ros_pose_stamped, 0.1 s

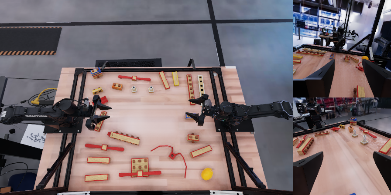R 49 -222 136, 30 93 -21, 93 -34 -15, 80. L -6 203 209, -6 -100 6, -98 7 18, 45. Camera -301 15 1024, 42 0 -91, -1 -100 0
right_pose: {position: {x: 0.0490, y: -0.2220, z: 0.1360}, orientation: {x: -0.662, y: -0.408, z: -0.479, w: 0.406}}
right_gripper: {position: 0.0798}
left_pose: {position: {x: -0.0055, y: 0.2035, z: 0.2087}, orientation: {x: 0.514, y: -0.452, z: 0.449, w: 0.573}}
left_gripper: {position: 0.0448}

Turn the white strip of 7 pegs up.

left_pose: {position: {x: 0.0073, y: 0.1782, z: 0.2100}, orientation: {x: 0.509, y: -0.451, z: 0.449, w: 0.580}}
left_gripper: {position: 0.0437}
